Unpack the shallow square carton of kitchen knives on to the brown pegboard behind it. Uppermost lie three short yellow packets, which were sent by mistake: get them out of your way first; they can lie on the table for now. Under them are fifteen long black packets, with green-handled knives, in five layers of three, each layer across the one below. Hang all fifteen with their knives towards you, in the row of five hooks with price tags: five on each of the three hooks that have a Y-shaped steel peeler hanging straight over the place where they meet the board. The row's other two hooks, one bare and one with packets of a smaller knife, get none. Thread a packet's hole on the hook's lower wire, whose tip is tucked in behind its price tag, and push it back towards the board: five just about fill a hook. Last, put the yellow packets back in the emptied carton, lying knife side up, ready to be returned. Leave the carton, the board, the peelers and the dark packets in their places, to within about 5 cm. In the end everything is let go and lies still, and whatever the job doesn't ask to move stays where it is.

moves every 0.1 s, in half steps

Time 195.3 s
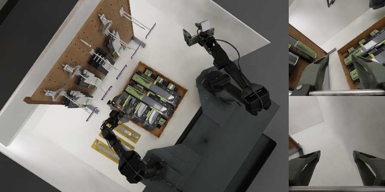C587 R561792356458556572411491456069 L479806265554529579556558441053

L544540497472536516500
L545540496472536516500
L545540496473536518500
L545542496475536517500
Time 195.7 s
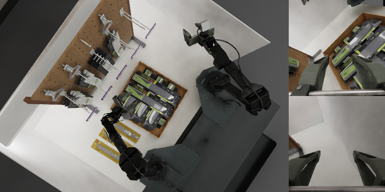C587 R561792356458556572411491456069 L486813264565547560536551422053

L547542495475536517500
L550542496475536517500
L552542495473536518500
L552542495473536518500
